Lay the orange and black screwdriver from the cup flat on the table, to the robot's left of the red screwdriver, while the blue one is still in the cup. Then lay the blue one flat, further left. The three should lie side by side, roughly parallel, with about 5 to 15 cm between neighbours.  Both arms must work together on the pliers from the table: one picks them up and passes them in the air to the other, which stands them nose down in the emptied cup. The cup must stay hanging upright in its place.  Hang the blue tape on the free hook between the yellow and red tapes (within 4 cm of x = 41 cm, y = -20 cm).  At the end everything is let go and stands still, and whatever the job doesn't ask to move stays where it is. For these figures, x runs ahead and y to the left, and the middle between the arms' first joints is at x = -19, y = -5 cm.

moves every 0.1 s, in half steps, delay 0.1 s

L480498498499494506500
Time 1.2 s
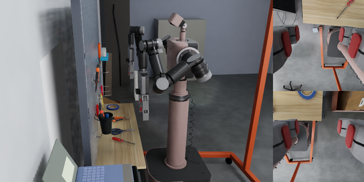C520 R489668818499600500489500599105e510615842 L515666607502600499487501599105e539612589

L461494493496488514500
L433488490493478525490e507482479
L411484490490472533490e507480479
L403480485486466537487
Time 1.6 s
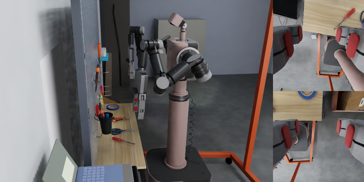C520 R489668818499600500489500599105e510615842 L504665606489599495474502597094e539611588

L395478488485462541484
L394476490485462545486
L398476490484462547483
L404476491484462548483
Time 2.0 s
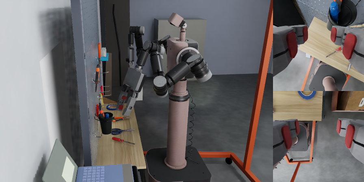C520 R489668818499600500489500599105e510615842 L480659602462589476446499584063e537612592

L414474492484462548487
L430478492485466545496
L444482493485470541495e496564568
L464490494489480529500e504576569
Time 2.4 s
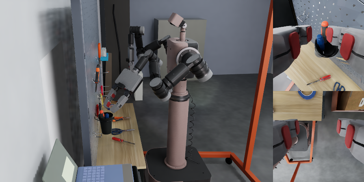C520 R489668818499600500489500599105e510615842 L462653600442567452427484567044e534618601

L482502502496486520500
L490502501499494510500
hold
Le501506506
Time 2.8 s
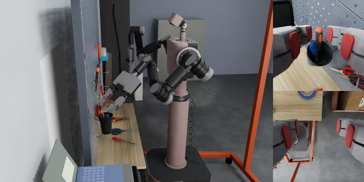C520 R489668818499600500489500599105e510615842 L458652601439557445424478561044e535628610

Le501506506
hold
hold
hold
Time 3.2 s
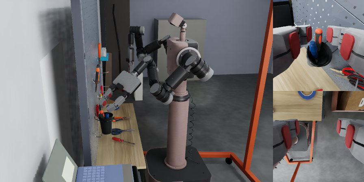C520 R489668818499600500489500599105e510615842 L458652600439557445424477561044e535628610

hold
L491508491498498502500
L482516480497498506500
L480520478499498506495
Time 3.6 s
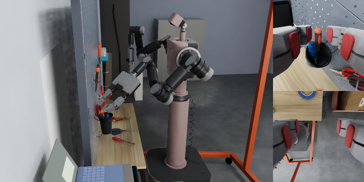C520 R489668818499600500489500599105e510615842 L456653599438556445424476561044e536630610

L482522478498498504495e522538505
L486518486e520542516
L493520493
L493516495
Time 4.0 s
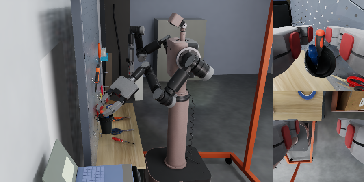C520 R489668818499600500489500599105e510615842 L453657595437554443424476561039e539636609

L493514493
L495510495500498500483e514528522
L498504498500498500482e515532530
L500506500
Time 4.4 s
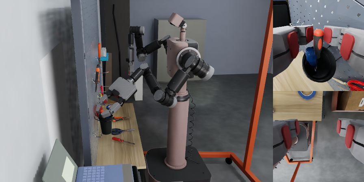C520 R489668818499600500489500599105e510615842 L451659594438553443424476560021e541638611

hold
Le510518515
Le514520520
L502494500498500500500
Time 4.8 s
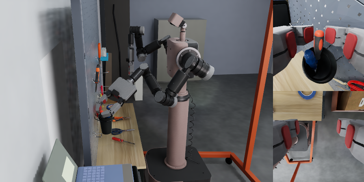C520 R489668818499600500489500599105e510615842 L451659594438553443424476560019e542641614

L500478498494502499500
L500468498494502499500
L502462500494502499500e497500530
L506446501492500501500e492496537
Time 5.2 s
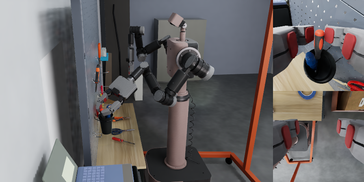C520 R489668818499600500489500599105e510615842 L451655594437552441424478562020e541639615

L510432501490498503500
L514424500491498505500
L516422504493498509500
L516424502493496509500e490486537
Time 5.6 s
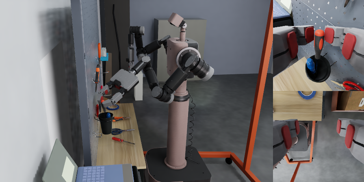C520 R489668818499600500489500599105e510615842 L454640594437546438424480562020e537635620

L518426502495494509500e491486541
L516448502497496508500
L512464499497498506500
L508482499
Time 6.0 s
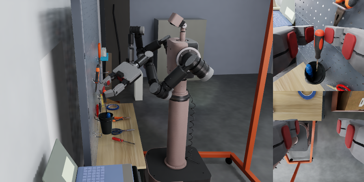C520 R489668818499600500489500599105e510615842 L457626595436539434424478561020e535631625

Le504506519
Le504508517
L502504498
L502504498
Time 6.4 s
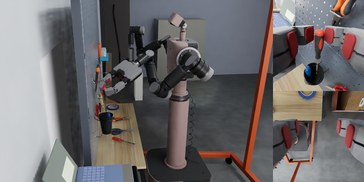C520 R489668818499600500489500599105e510615842 L457624595435537434424477561020e535631626

L504504498
hold
hold
hold
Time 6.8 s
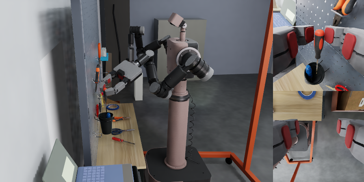C520 R489668818499600500489500599105e510615842 L457624595435538434424477561020e535631627

hold
hold
L512500501505494491500
L523502507510490481500
L540514517522484470500
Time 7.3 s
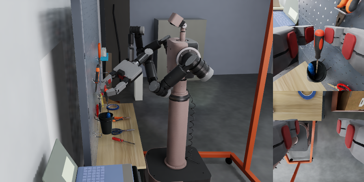C520 R489668818499600500489500599105e510615842 L460625595440543433421480558020e534628630

L558532521529478459500
L562558519533472462500
L561582515534466466500
L557594511533464476500
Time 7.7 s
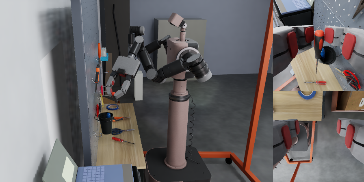C520 R489668818499600500489500599105e510615842 L472635598468570436408493538020e530612640

L551598510530462483500
L547602510527460489500e498504482
L549604512527460493500e499518474
L545602515525458497500
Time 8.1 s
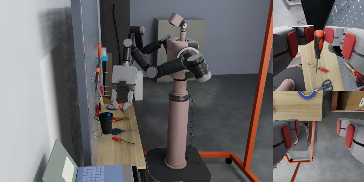C520 R489668818499600500489500599105e510615842 L482657601494586449400498509020e530610640

L544604521524456501500
L539604525524454503500
L535606526524452505500e515556478
L529606526525450509500e519564472
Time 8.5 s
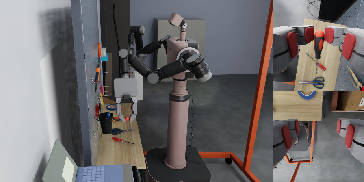C520 R489668818499600500489500599105e510615842 L491680606507594467404498473020e532619638

L523608523525450511500
L516612522523446513500
L510614521522444515500
L502606520522444517500e546570487
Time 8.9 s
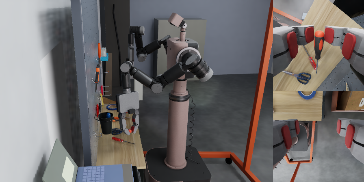C520 R489668818499600500489500599105e510615842 L494704612506599488422497437020e538632634

L496600520520444518500e551566492
L496588514514460514500
L501578510511472507500
L502560504506486503500
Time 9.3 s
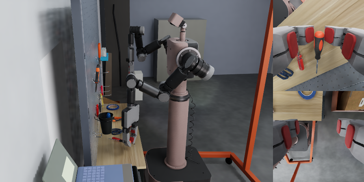C520 R489668818499600500489500599105e510615842 L493724615496600502450500413020e548645633

L504546500
L504532500
L504524500
L500510500500500500512
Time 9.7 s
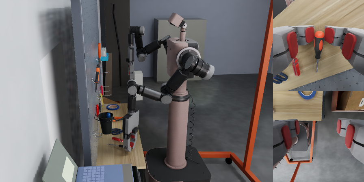C520 R489668818499600500489500599105e510615842 L493733615495600503453500412020e551648634

L502500500500500500512
L500498500500500500513
L500498500500500500511
hold
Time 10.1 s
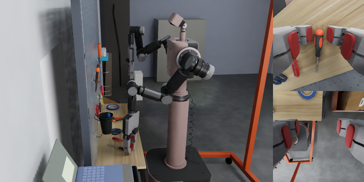C520 R489668818499600500489500599105e510615842 L493734615495600503453501412041e552649633

hold
hold
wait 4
L500480500
L500458500
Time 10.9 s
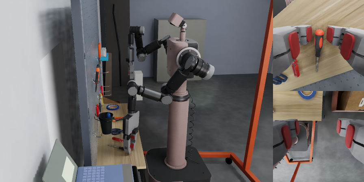C520 R489668818499600500489500599105e510615842 L494733615496600503453501412042e551648633

L495442493499510508500
L489430487498520514500
L482442478497536524500
L475456469496552536500
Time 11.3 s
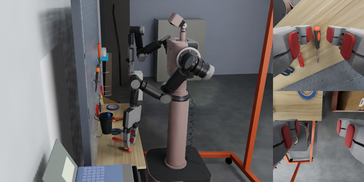C520 R489668818499600500489500599105e510615842 L492720613487599504443496418042e551648633

L482464466494554538500
L480464465492552537500e552538448
L482466468488550537500e558536448
L483464470485550539500
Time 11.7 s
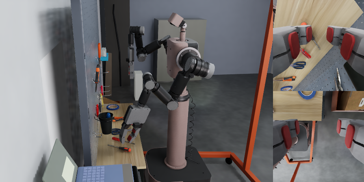C520 R489668818499600500489500599105e510615842 L486711607462592509419472449042e562656625

L485462470481548540500
L489464471479546540500
L493466477475542539500e516504548
L492464479473540541500e469486595
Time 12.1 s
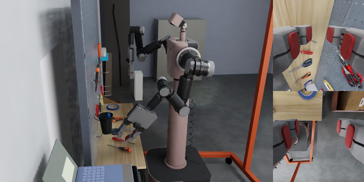C520 R489668818499600500489500599105e510615842 L483704601440579515420442488042e575662618

L487454488470538547500e488490567
L489450487468534549500
L496456485465532542500
L495458487463530542500e568518490
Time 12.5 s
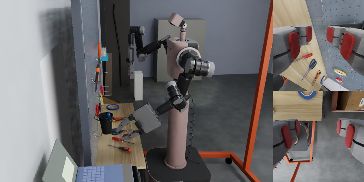C520 R489668818499600500489500599105e510615842 L480693598421558519447419526042e577661630

L497458492461528542500
L499458492461524542500
L496458496461524544500
L495458495459524543500
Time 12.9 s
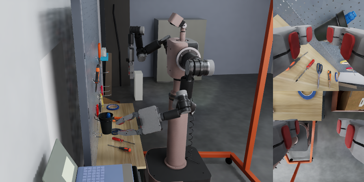C520 R489668818499600500489500599105e510615842 L478682597409535523485421560042e589664627

L490456499459522543500e515500472
L488456501461520544500e502498462
L484452502460520546500
L481452506460522546500
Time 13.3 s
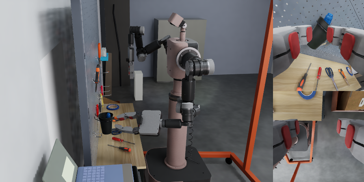C520 R489668818499600500489500599105e510615842 L476673597406511532521446582042e593664620

L477456505463520542500
L473462507465516538500
L477470503472512529500
L486480502484508518500
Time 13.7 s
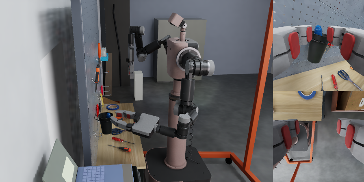C520 R489668818499600500489500599105e510615842 L471664599410493544544481588042e588661607

L492490501493504509500
hold
hold
hold
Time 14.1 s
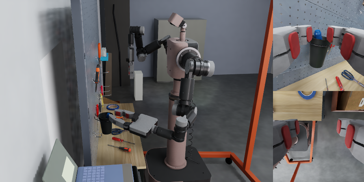C520 R489668818499600500489500599105e510615842 L470663599412490547548489587042e585659602

hold
L487496505496500500500
L475490509492500501500
L471494511494500501500
L470500513
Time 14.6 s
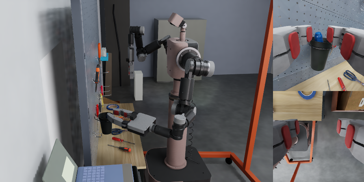C520 R489668818499600500489500599105e510615842 L466661600412492547548492587042e584659603

L479502512498500500496
L485504510
L487506509
L487506509
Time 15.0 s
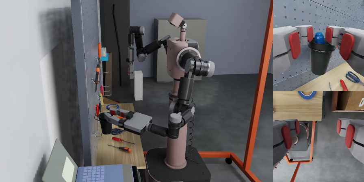C520 R489668818499600500489500599105e510615842 L462662602412492547548493588037e581659604

L491502505502500500484
L496500504502500500485
L496500502
hold
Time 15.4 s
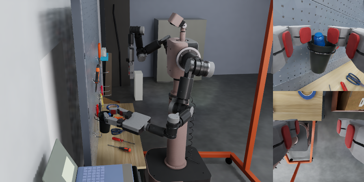C520 R489668818499600500489500599105e510615842 L460661603412491547548493587021e580659604

hold
hold
L500488500496500502500
L500474502492500501500
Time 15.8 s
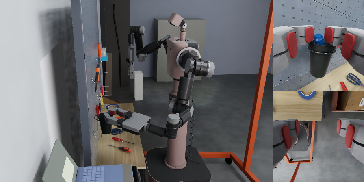C520 R489668818499600500489500599105e510615842 L460661603412492547548493588022e580659604

L500458502492500501500
L500448500490498501500
L498432500490498501500
L500414502492500501500
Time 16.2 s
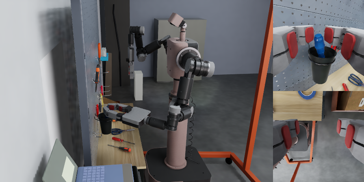C520 R489668818499600500489500599105e510615842 L460651603412494547547499588022e580659605

L500410500492500501500
L500412500494500501500
L500430500
L500452500496500502500
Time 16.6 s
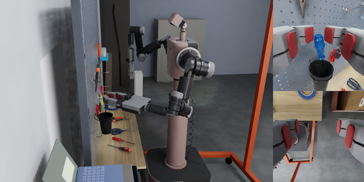C520 R489668818499600500489500599105e510615842 L459634604412496547547503588022e578658603

L500476500
L500492500
hold
hold
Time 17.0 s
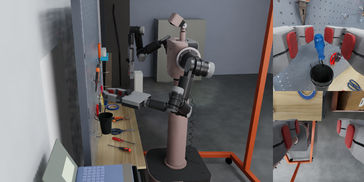C520 R489668818499600500489500599105e510615842 L459629604412496547547504588022e577656601

L505488495499498490500
L510476487496498481500
L517480476490494465500
L524490467486490448500
L523508462486482444500
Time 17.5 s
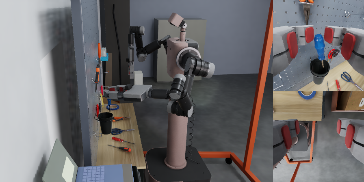C520 R489668818499600500489500599105e510615842 L462626600412518544544496590022e576650590

L519526462487474442500
L520544468489470442500
L522556468490466445500
L525564475494462447500e460398465
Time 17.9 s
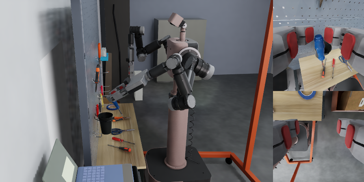C520 R489668818499600500489500599105e510615842 L467634593423559524521487597022e571628570

L525570477496456449500e443410487
L524572485497452455500
L523576489499450460500
L523578495504446466500
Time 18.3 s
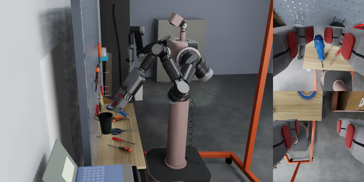C520 R489668818499600500489500599105e510615842 L473650587446584499479488597022e560611568

L520574498505442472500
L520576500507440477500
L520576504508438481500
L521576509512438485500
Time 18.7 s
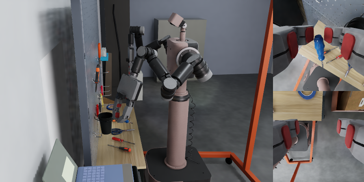C520 R489668818499600500489500599105e510615842 L478667585469594484435492576022e548610577

L519576508511438489500
L519576506513436491500
L521574509517436494500
L521576509519436494500
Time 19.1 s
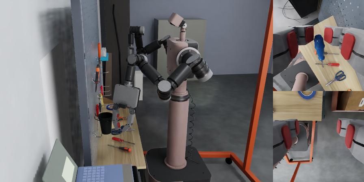C520 R489668818499600500489500599105e510615842 L482683586485597482406492534022e543617585

L519576510521436496500
L517576512520436498500
L515574512520436498500
L511574511522436503500
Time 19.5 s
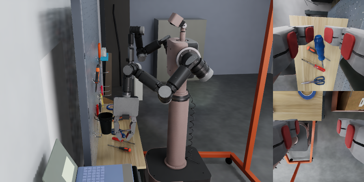C520 R489668818499600500489500599105e510615842 L486699589494599492402493484022e545625588

L505574511520436504500
L505574511517438506500
L505572513517438508500
L505570511515450506500
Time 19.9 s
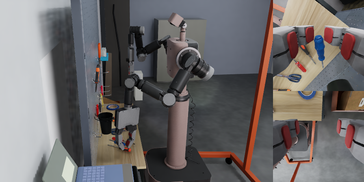C520 R489668818499600500489500599105e510615842 L486715591490599503422494438022e551636590

L507570507512462501500e526550539
L506558503506480501500e513538542
L503548506
L502536502
